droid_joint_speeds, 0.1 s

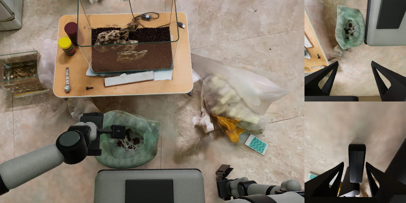R joints -23 54 -97 -66 -95 -4 -9, 106 -356 82, 0 -1 -100, -7 100 -1, 58. L joints -55 73 -75 -141 -6 57 -58, 305 173 436, -1 0 -100, -100 4 1, 89. Camera 177 -9 1259, 29 -2 -96, -4 -100 1

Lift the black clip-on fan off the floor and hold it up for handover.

[0.12, -0.14, 0.11, 0.24, -0.02, -0.01, 0.07, 0.45, 0.00, 0.00, 0.00, 0.00, 0.00, 0.00, 0.00, 0.01]
